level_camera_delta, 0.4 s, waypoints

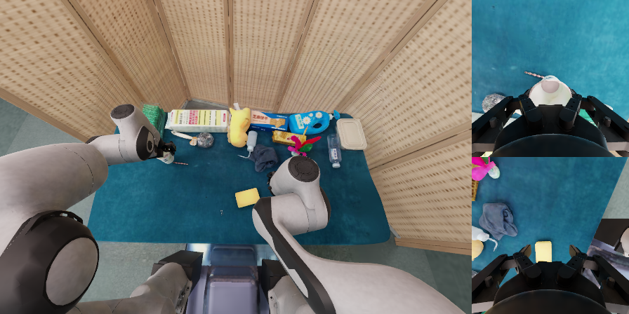R 154 694 112, 0 100 -2, 24 -2 -97, 85. L -341 752 310, 0 100 -2, -99 0 -17, 69. Camera 853, 0 93 37, 100 0 0

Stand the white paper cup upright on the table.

R641489483502498500501 L472502365503486500500
